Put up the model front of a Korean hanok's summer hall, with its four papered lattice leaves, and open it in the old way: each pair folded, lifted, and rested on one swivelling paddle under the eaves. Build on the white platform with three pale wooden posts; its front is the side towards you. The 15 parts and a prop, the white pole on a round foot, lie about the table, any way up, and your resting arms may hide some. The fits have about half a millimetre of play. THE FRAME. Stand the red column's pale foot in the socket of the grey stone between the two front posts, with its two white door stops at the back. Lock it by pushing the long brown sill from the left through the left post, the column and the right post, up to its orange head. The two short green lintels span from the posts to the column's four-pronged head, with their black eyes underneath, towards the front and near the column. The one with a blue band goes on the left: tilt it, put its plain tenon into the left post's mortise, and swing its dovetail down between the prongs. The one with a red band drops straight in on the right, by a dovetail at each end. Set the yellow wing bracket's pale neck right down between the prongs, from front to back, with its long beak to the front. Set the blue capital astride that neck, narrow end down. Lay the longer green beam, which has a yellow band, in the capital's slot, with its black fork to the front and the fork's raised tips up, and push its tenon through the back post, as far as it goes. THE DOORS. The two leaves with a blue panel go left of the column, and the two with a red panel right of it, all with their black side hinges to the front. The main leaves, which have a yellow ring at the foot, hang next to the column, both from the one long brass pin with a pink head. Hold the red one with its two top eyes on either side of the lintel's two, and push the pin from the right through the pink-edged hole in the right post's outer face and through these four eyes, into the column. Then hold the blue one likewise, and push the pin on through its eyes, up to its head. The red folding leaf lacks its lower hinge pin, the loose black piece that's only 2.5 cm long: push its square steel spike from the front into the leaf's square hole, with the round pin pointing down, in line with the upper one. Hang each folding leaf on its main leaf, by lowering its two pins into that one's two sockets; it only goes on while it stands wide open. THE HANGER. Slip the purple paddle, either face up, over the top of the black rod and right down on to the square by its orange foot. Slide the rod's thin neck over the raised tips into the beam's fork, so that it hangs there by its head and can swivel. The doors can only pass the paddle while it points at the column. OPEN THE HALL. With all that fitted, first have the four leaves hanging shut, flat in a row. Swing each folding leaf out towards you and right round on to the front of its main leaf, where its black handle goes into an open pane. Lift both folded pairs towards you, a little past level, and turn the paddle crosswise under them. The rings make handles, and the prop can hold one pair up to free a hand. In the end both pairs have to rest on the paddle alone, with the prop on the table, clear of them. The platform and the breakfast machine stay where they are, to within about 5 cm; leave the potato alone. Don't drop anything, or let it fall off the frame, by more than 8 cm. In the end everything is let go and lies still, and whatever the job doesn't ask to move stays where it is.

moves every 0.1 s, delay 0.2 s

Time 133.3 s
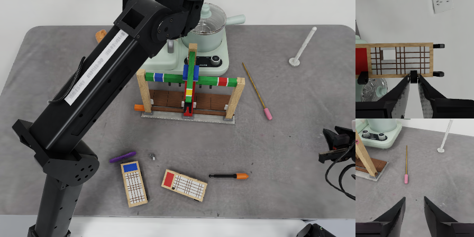C560 R590627314487558580598497518026 L498573377480519596514403522010

R489498498501496504500 L550506459507501485490
R489498498501496504500 L549508457506502485490
R489498498501496504500 L546513455505502486490
R489498498500496504500 L543514454505501486490
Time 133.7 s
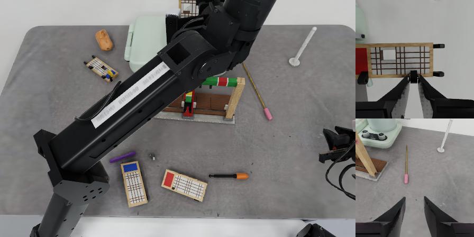C560 R590627314487558580598497518026 L519576361487514598496401514010

R489498498500496504500 L539523454503501489490
R489498498500496504500 L536527455503502490490
R490498498501496503500 L531537458502502493490
R490498497501496503500 L527540459501501493490
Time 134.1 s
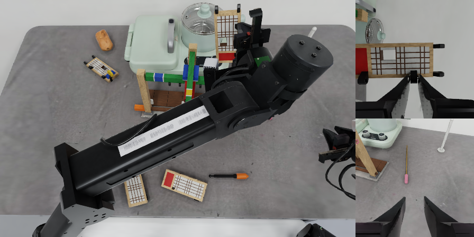C560 R590627314486558580598497519026 L534583345491512599483402510010

R492498498500497503500 L516545467500500496490
R493499498500498503500 L508555474499500500490
R493499499500498503500 L497563487497499505490
R493498499501498502500 L487560495497498506490
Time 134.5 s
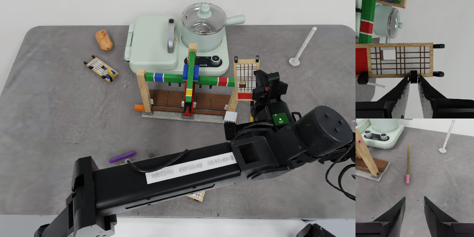C560 R589627314485558580598498520026 L544605330495513599481403512010

R494499499500498503500 L476557505496497509490
R494499499500498503500 L470555511495496510490
R494499498500498503500 L466547515494496509490
R494498498 L465544515493496510490
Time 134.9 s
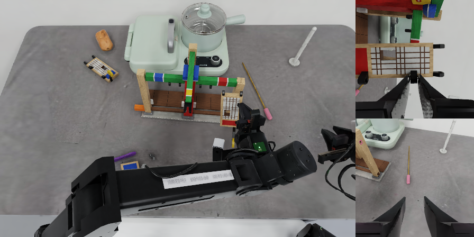C560 R589627314485558580598498520026 L537629331490518598493402517010

R494498498500498502500 L471531515494497508490
R494498499501498502500 L477520515495497506490
R494498499501498502500 L488505515498499503490
R494499499501498502500 L495497515
